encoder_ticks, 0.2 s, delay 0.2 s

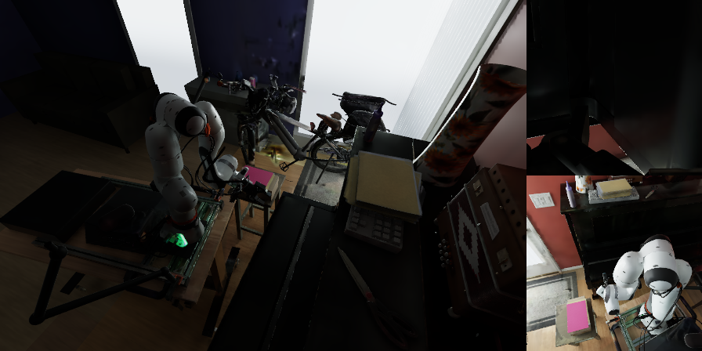R joints 55 3 4 -163 -106 117 75, 221 -354 143, -15 -90 -41, 5 40 -91, 88. Camera -556 -518 1102, 69 17 -70, 23 -97 0
2674,2086,2089,199,839,3382,2902,88

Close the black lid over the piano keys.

done
